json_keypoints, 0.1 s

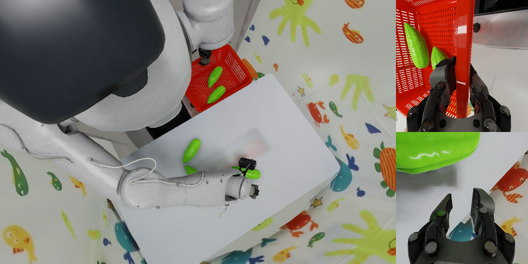R 505 157 58, 39 29 -88, 64 60 48, 33. L -160 339 -47, 43 -46 -78, -88 -3 -47, 12. Camera 283 26 958, -13 8 -99, 54 84 0
{"right": {"points": [458.3, 123.0, 163.2, 488.1, 141.4, 45.4, 521.9, 173.0, 70.7]}, "left": {"points": [-212.0, 394.0, 46.1, -174.5, 338.8, -55.0, -146.0, 339.9, -39.9]}}

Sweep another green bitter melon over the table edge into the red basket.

{"right": {"points": [447.2, 129.4, 134.2, 476.1, 148.4, 16.3, 509.4, 180.2, 41.2]}, "left": {"points": [-212.0, 394.0, 46.1, -169.2, 339.0, -52.2, -151.5, 339.7, -42.8]}}
